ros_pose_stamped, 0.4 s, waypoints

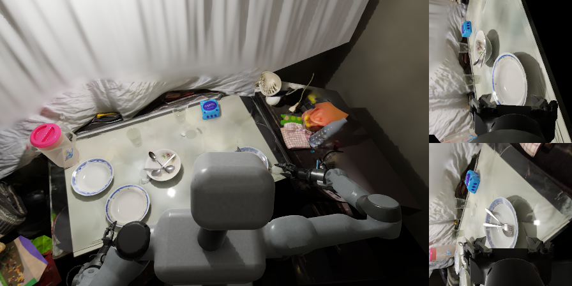R 435 -378 123, 44 70 -56, -21 -52 -83, 89. L 139 429 121, 82 -6 -57, -57 4 -82, 88. Camera -142 9 1372, 51 -3 -86, -2 -100 3
right_pose: {position: {x: 0.4353, y: -0.3782, z: 0.1235}, orientation: {x: -0.859, y: 0.202, z: -0.152, w: 0.446}}
right_gripper: {position: 0.0894}
left_pose: {position: {x: 0.1386, y: 0.4292, z: 0.1206}, orientation: {x: -0.602, y: 0.649, z: -0.341, w: 0.316}}
left_gripper: {position: 0.0881}

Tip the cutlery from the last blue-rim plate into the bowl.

right_pose: {position: {x: 0.4346, y: -0.3629, z: 0.0936}, orientation: {x: -0.856, y: 0.230, z: -0.119, w: 0.447}}
left_pose: {position: {x: 0.1386, y: 0.4293, z: 0.1205}, orientation: {x: -0.602, y: 0.649, z: -0.341, w: 0.316}}
left_gripper: {position: 0.0894}
